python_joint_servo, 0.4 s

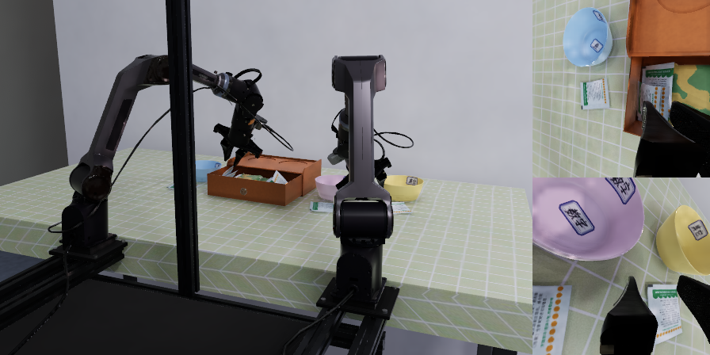R joints 17 118 -64 -86 18 64, 479 -201 44, 71 -13 -69, 34 -79 50, 49. L joints -33 114 -91 37 66 -44, 428 174 102, 35 44 -83, 4 -89 -45, 24. Camera -841 -483 419, 89 39 -25, 40 -92 0
right.servo_j([0.300, 2.053, -1.123, -1.496, 0.308, 1.109])
right.gripper.move(0.049)
left.servo_j([-0.575, 1.995, -1.590, 0.641, 1.155, -0.776])
left.gripper.move(0.024)

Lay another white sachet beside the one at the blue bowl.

right.servo_j([0.300, 2.048, -1.123, -1.495, 0.312, 1.109])
right.gripper.move(0.050)
left.servo_j([-0.567, 1.989, -1.567, 0.647, 1.121, -0.775])
left.gripper.move(0.022)
